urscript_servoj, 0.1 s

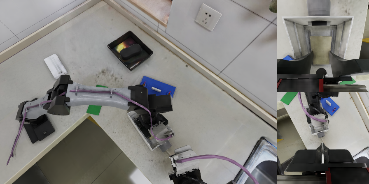R joints 1 93 80 -50 -44 -62, 371 -210 184, 33 70 -64, 94 -33 12, 2. L joints -37 145 130 -59 23 53, 401 -48 31, -3 -47 -88, -100 6 1, 58. Camera 284 -114 725, 24 30 -92, 79 -61 0
servoj([0.0094, 1.6196, 1.4035, -0.8669, -0.7637, -1.0740]) # right
rq_move(250) # right
servoj([-0.6503, 2.5284, 2.2753, -1.0313, 0.4042, 0.9169]) # left
rq_move(84) # left

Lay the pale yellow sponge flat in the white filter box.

rq_move(255) # right
servoj([-0.6485, 2.5324, 2.2867, -1.0360, 0.4017, 0.9159]) # left
rq_move(137) # left
